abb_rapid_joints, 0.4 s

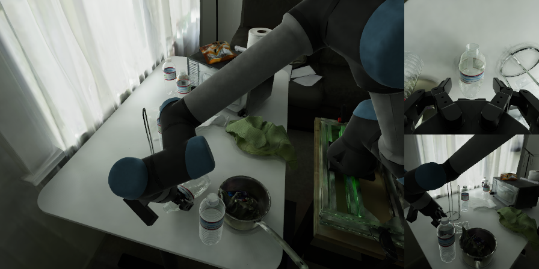R joints -149 -51 87 -106 -114 -31, 498 338 82, -5 -52 -85, 92 -35 16, 78. Camera 288 693 682, 26 -69 -67, -94 -35 0
MoveAbsJ [-148.7,-51.3,87.1,-105.9,-114.5,-31.2], vmax, fine, tool0;
g_MoveTo 78.0;

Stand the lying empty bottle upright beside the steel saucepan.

MoveAbsJ [-149.3,-51.0,88.1,-107.3,-114.4,-31.3], vmax, fine, tool0;
g_MoveTo 78.2;
